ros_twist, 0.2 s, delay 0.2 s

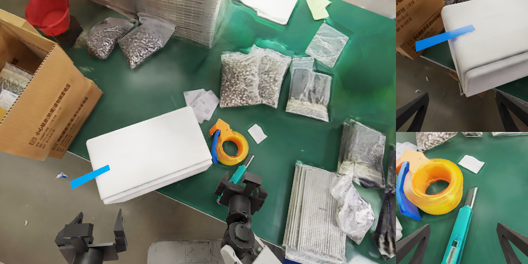R 443 -117 61, 71 -27 -65, -36 -93 -2, 89. L 366 257 178, 80 3 -60, 0 -100 -4, 89. Camera 404 53 765, 27 -6 -96, -5 -100 5

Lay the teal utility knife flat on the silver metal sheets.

right_twist: {linear: {x: 0.009, y: -0.004, z: -0.023}, angular: {x: -0.03, y: 0.03, z: -0.11}}
right_gripper: {position: 0.059}
left_twist: {linear: {x: 0.000, y: 0.000, z: 0.000}, angular: {x: 0.00, y: 0.00, z: 0.00}}
left_gripper: {position: 0.089}
